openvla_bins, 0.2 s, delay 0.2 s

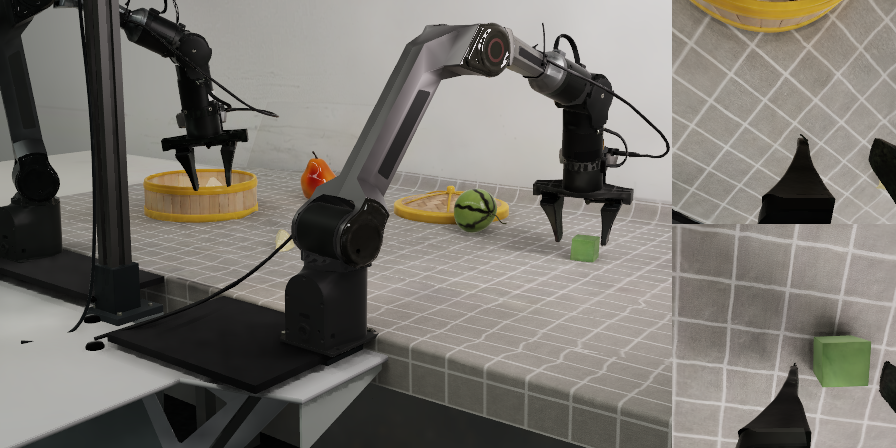R 373 15 1276, 10 92 38, 86 11 -49, 62. L -212 -75 1438, 11 95 30, 99 -11 -3, 49. Camera 336, 0 -98 -22

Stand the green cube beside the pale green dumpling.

129 131 129 128 128 128 159 123 126 131 129 128 129 126
